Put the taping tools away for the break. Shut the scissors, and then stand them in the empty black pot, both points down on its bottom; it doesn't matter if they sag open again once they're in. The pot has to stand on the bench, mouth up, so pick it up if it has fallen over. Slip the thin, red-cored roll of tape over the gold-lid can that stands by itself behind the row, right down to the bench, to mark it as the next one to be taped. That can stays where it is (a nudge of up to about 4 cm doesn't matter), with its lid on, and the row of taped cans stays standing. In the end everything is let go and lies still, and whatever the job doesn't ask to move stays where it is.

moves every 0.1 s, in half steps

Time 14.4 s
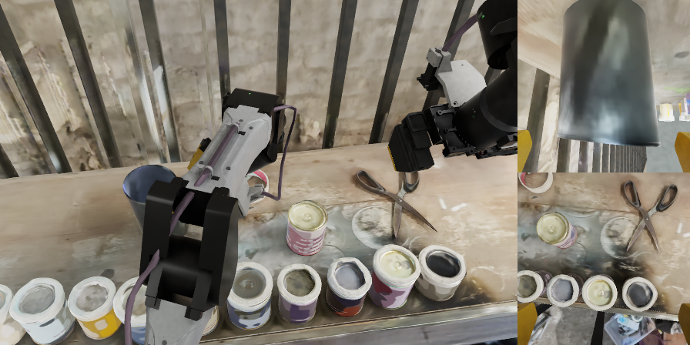C545 R559593353485589543597504525094 L465636377427567517481504402094

L499480494
L499480494
L499480494
L499480494
L499480494
L499480496
L501482496
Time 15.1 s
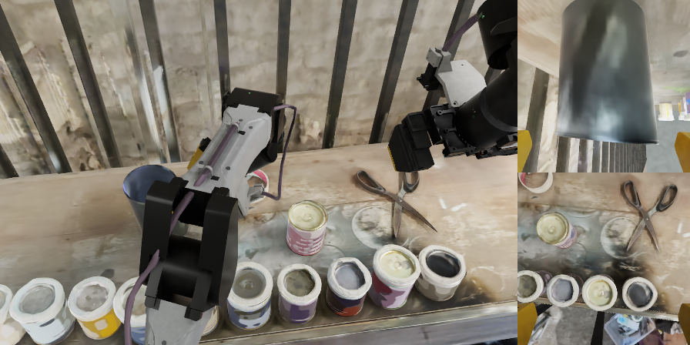C545 R559593353485589543597504525094 L465636377427567516482504402094

L500484498
L500492498
hold
hold
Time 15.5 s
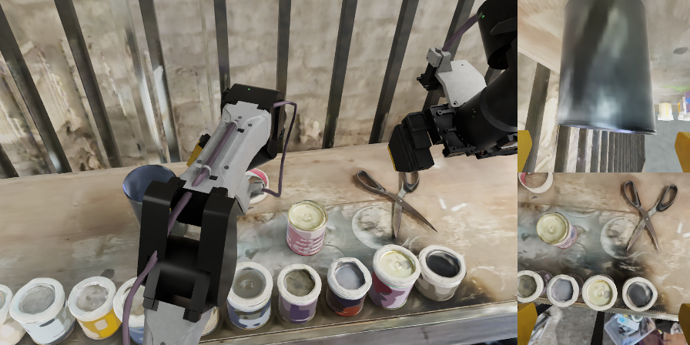C545 R559593353485589543597504525094 L465633376427567518482506402094

hold
L495498495503496497500
L492492492506492493500
R490508508 L487482483511484486500
R480516516498498500500 L483472476517478479500
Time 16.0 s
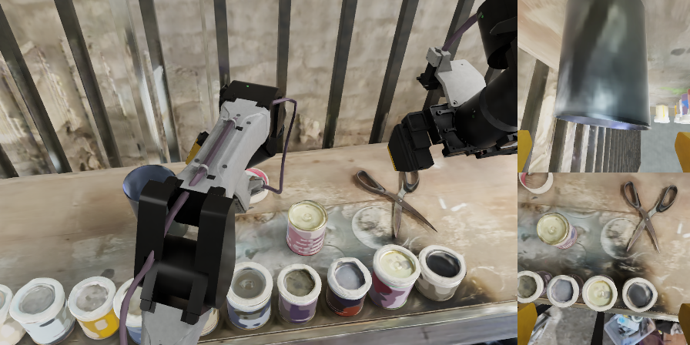C545 R559592354485589544597504525094 L465631375429568518485511402094

R463532531496496499500 L480472469520472476500
R450548540492496498500 L472474469520470474500
R455550537490498498500 L471486473515472477500
R455550537491502496500 L473492474513472478500
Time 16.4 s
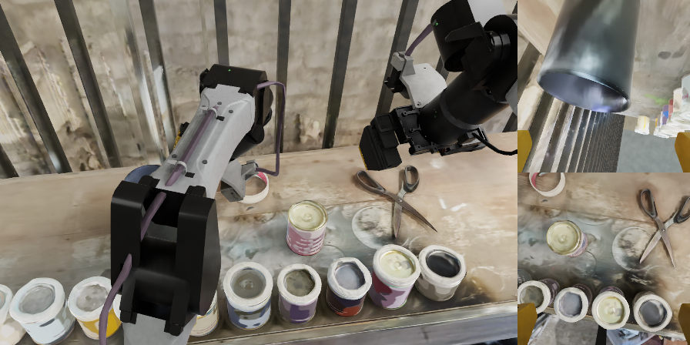C545 R551597359482589541595505530094 L462625371434573518498522402094

R454550541493502496500 L475496474513472478500
R450552542493500496500 L475496474513472478500
R450558542491502496500 L473492474513472478500
R448558542493500494500 L473490474515472479500
